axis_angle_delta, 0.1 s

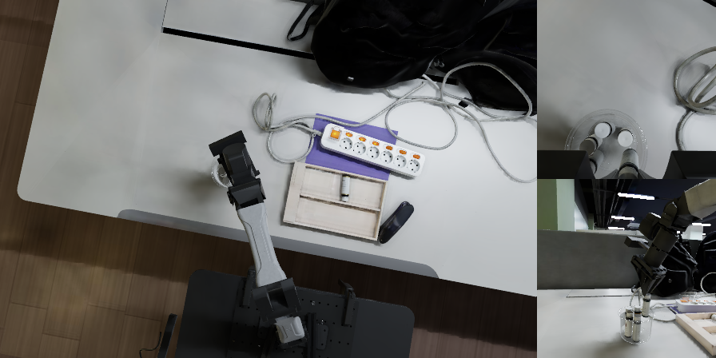R 436 228 141, 44 30 -85, 57 -82 1, 18. Camera 326 114 1508, 7 2 -100, 18 -98 -1

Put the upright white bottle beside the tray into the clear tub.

position: 0.1 0.0 -3.9; rotation: -0.33 0.94 -0.11 3.6; gripper: 1.2
